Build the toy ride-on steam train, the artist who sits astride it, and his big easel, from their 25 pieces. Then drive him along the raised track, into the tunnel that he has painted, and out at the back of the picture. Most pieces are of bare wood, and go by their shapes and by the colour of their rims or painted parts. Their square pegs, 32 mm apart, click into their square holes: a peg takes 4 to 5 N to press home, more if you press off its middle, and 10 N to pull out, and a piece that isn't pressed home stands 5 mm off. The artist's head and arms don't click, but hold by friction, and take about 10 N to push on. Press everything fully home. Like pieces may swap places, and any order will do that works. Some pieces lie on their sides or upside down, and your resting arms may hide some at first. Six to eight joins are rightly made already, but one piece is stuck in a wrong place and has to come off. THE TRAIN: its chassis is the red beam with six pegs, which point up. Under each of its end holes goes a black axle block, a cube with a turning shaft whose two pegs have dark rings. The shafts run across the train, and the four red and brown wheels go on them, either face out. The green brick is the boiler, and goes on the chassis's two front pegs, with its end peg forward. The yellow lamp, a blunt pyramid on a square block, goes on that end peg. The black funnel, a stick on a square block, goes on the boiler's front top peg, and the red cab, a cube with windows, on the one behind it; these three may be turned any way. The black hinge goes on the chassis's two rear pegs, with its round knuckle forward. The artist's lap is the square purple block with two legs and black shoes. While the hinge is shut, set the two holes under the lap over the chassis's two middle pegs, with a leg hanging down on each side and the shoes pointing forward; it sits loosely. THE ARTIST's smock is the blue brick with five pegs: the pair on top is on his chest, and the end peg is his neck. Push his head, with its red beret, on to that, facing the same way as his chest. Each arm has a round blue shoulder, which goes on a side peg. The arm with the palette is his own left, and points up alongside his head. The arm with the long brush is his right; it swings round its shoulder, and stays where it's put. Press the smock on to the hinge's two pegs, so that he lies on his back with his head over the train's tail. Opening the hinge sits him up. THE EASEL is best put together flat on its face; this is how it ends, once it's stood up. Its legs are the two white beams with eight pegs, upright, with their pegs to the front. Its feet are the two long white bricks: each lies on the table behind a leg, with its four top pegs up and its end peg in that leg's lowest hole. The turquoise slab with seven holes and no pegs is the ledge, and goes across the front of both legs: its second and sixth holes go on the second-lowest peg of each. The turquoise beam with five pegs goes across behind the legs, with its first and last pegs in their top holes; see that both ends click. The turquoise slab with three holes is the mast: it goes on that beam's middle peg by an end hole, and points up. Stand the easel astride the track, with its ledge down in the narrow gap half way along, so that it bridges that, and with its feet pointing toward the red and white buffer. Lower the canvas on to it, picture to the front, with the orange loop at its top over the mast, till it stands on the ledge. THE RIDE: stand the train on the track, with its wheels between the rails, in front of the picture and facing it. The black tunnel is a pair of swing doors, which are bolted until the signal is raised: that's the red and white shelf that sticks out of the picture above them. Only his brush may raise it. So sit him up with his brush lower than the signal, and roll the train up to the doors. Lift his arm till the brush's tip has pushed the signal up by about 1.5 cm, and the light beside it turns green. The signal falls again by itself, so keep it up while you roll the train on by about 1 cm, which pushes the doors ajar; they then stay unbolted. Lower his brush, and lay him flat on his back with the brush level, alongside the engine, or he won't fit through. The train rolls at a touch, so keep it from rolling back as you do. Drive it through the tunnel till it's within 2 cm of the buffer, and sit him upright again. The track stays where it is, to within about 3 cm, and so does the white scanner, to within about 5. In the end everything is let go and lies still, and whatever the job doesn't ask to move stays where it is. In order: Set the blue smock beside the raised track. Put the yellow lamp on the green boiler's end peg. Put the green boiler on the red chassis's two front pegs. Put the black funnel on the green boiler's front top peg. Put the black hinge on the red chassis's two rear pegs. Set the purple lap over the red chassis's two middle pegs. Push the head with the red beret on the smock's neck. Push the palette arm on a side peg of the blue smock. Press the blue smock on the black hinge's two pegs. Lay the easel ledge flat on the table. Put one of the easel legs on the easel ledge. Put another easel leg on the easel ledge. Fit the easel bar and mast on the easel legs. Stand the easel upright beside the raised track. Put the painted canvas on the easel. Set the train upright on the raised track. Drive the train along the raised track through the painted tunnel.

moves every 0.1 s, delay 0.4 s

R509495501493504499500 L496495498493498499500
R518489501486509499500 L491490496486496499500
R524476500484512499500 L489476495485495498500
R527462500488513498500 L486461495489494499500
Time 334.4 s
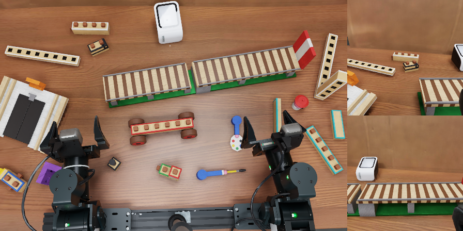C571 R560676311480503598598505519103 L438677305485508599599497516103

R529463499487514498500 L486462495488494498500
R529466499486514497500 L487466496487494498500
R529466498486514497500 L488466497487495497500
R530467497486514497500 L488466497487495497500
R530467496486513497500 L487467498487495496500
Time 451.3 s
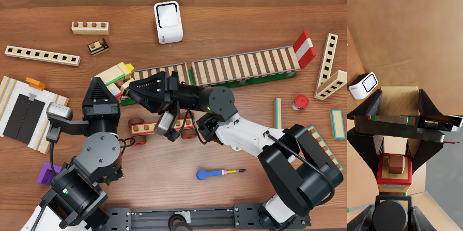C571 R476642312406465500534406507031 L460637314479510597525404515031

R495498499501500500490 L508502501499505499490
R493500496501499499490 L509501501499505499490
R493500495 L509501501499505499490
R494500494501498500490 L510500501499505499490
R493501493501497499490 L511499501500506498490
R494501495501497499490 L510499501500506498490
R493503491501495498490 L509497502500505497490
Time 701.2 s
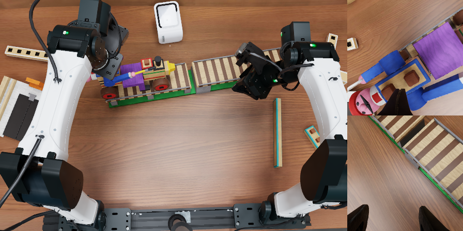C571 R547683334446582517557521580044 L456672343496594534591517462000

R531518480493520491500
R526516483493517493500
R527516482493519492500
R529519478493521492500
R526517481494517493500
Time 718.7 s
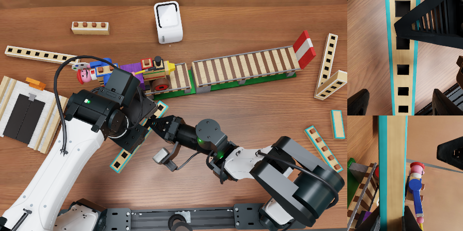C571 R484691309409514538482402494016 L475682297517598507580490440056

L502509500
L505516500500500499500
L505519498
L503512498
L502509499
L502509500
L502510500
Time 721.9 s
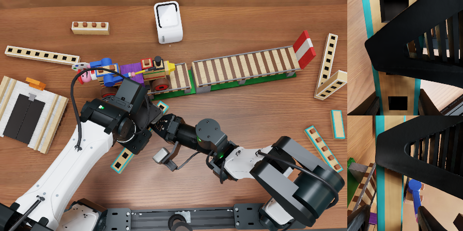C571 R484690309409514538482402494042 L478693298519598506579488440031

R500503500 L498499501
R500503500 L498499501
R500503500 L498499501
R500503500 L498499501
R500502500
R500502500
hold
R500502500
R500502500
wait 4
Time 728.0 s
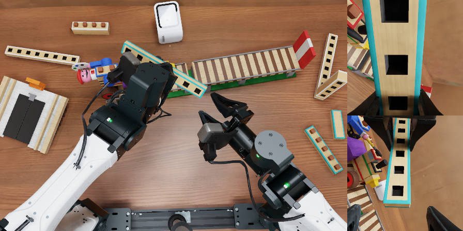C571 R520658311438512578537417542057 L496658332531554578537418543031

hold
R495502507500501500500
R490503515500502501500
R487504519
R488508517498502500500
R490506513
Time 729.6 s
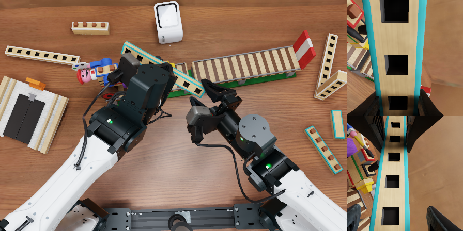C571 R514660321441512580539418541057 L496658332530554579536417543031

R496502500
R496502500
R496502500
R496502500
R496502500
R496502499
R497501499
R498500499
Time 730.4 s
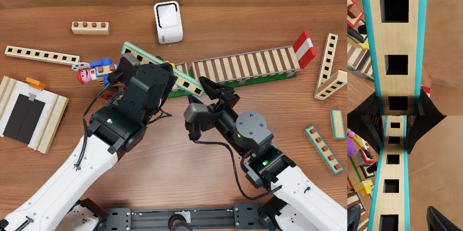C571 R513660322441512580539418541057 L496658332530554579536417543031

R498500499
R498500499
R498500499
R498500499
R498500499
R498500499
hold
R499500499500500500460
R499500499499500500460
R500500500499500500463
R500500500500500500470
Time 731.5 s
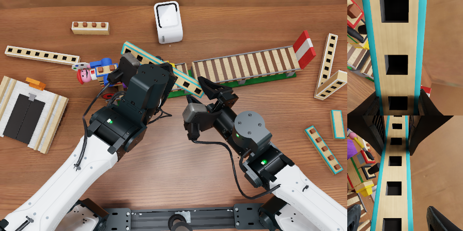C571 R513660322441512580539418542057 L496658332530554579536417543031

R500500500500500500470
R500500500500500500470
hold
hold
hold
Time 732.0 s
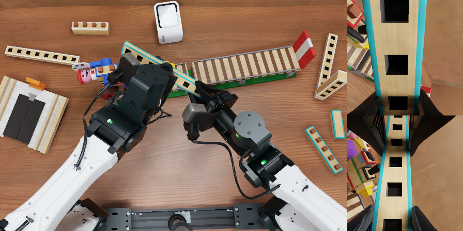C571 R512660322441512580539418542031 L496658332530554579536417543031

hold
L500500500499500500527
L500500500499500500527
L501499500500500500522
L501499501
L500500500
L500500501
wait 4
L497494493
L494488485
L491482479
L490477478
L478480485502497499500
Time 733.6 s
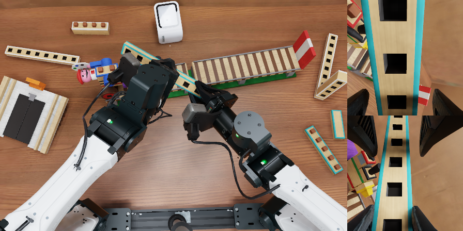C571 R512661322441512580539418542031 L496658332530554579537417543057

L466482492502495500500
L462486496502495500500
L459493495501495502500
L461498491500497502500
L463503489499498503500
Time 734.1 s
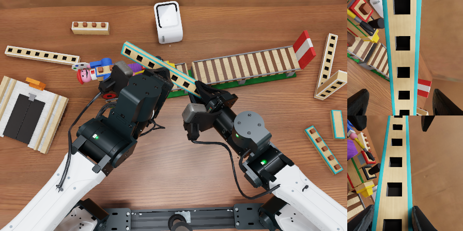C571 R512661322441512580539418542031 L490652323530553579536417542057

R485501500501498501490 L465504486499499503500
R471502501502495502490 L467506484499499503500
R464505502501494501490 L469507484499499503500
R476507503500497500490 L480507489498501503500
R481504501500498501490 L493511499497502502500
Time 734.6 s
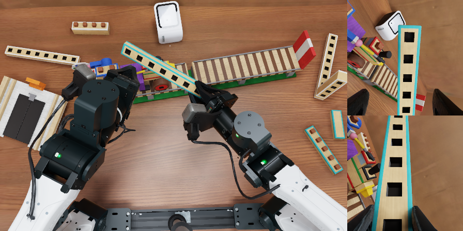C571 R511660322440511579539418541031 L472647320522550584533415542057

R483503500501499501490 L501515506496503502500
R482503500501498501490 L502517510496502501500
R485505500 L501515511497501501500
R488504501500499500490 L500514509497501501500
R489503501 L500512507
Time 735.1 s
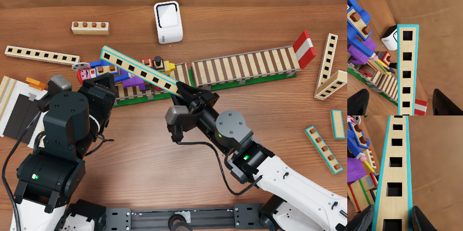C571 R500661322434508575538418542031 L464647317519549585534415541057

R491502501 L499511507
R491502501500499501490 L500512507497500501500
R491502501 L499512507497500501500
R492503501 L499512507497500501500
R494503500 L499511505
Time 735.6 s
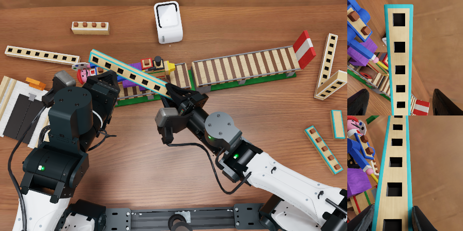C571 R494663321432508573537417543031 L465649320519549585534415541057

R497502501 L499510504
L498508503
L498508503
L498508503
L498508503
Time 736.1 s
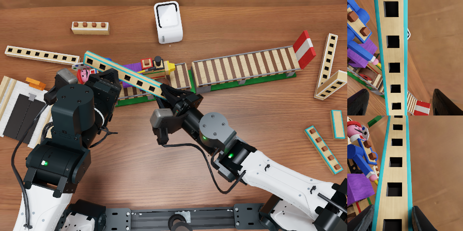C571 R492663321431507572537418543031 L465650321519549585534416541057

L498508503
L498508503
L500507502
L500504501
L500502500
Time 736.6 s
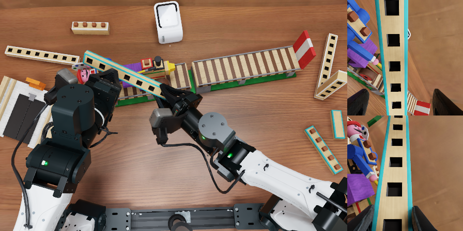C571 R491664321431507572537418543031 L465651321519550585534416542057

hold
hold
L502505507
L503509514
L503509511
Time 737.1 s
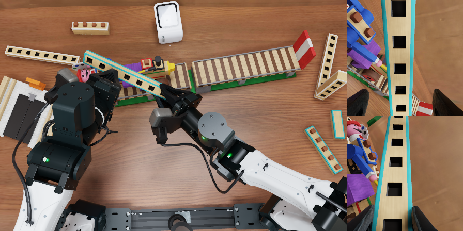C571 R491664321432507573537418543031 L465652322519551584535417543057

L502510510
L502506511
L503508512499501500500
L502508507
L502506505
L501504506
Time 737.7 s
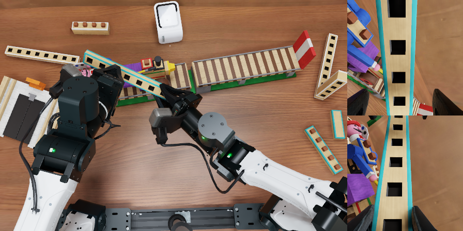C571 R491664321432507573537418543031 L466654327519551584535416542057

L501505507
L502507507
L502507507
L502505506
L501504503
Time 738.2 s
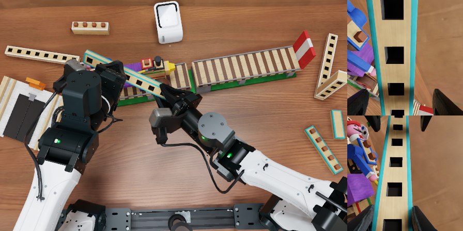C571 R491664321432507573537418543031 L466657330519551584535417543057

L501502501
hold
hold
L500501501499500500460
L500501500500500500460
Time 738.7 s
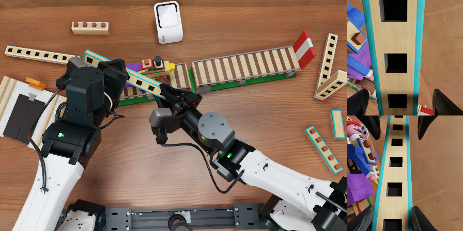C571 R491664321432507573537418543031 L467658332519552583535417543057

L500501500500500500464
L500500500500500500470
L500500500500500500469
L500500500500500500469
hold
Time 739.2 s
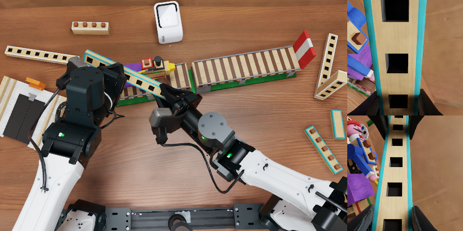C571 R491664321432507573537418543031 L467658332519552583535417544031

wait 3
R500500500501500500528
R500500500501500500528
R500500500500500500523
R500504499
R500503499
R501504499
R501504500
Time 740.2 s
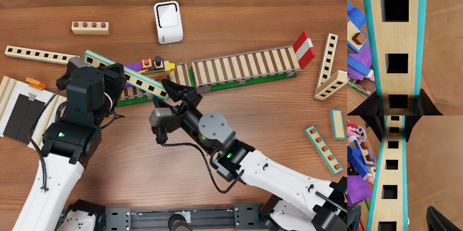C571 R491663321432505573538418542058 L467659332519552583535417544031

R501504500
R501504500
R501504500
R501504500
R501504500
R501503500
R501503500
R501502500
R501502500
R501502500
R501502500
R501502500
R501502500
R501502500
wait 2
R509499491
R516498483
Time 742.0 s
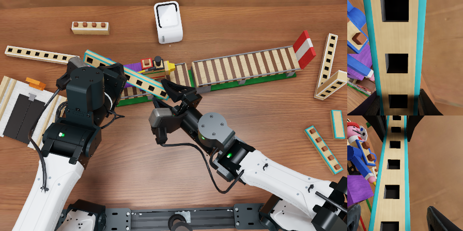C571 R491663321431506573538418543058 L467659332519552583535417544031

R523495475
R525497472
R523489484499502499500
R520478497499504499500
R517464505500505500500
R512460508503504503500
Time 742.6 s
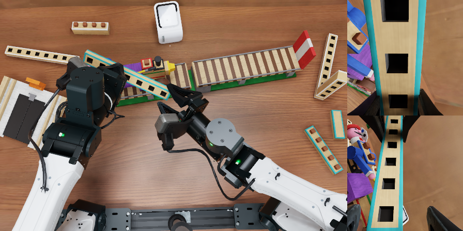C571 R497660315431506572537418543058 L467659332519552583535417544031

R520462512502506503500 L505503498499503503490
R529474516499509499500 L509506495498507507490
R535474519497510498500 L513509493497510510490
R525473513500507501500 L512508494497509509490
R524485513499506501500 L513507494498510509490
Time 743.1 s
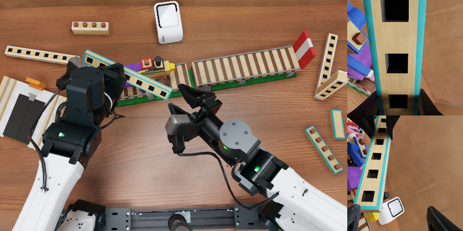C571 R503652315435511575536418544058 L467659332519552583536417544031

R527503515496507499500 L514506493498511510490
R532513519494509497500 L516507491497513512490
R522507513497506498500 L513504493498510509490
R514516509497503499500 L512501494500510509490
R510527507497502499500 L513500493500511509490
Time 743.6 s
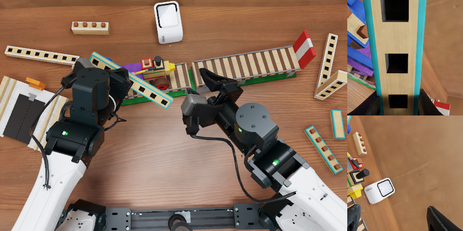C571 R515650323447520582538419544058 L470663330521558579548424543031

R511542508495503498500 L514502491499513511490
R508545505493502496500 L512500494500511509490
R505532502494501497500 L514501492500513510490
R503516500 L517504489499517513490
R502511500 L519508485498520515490
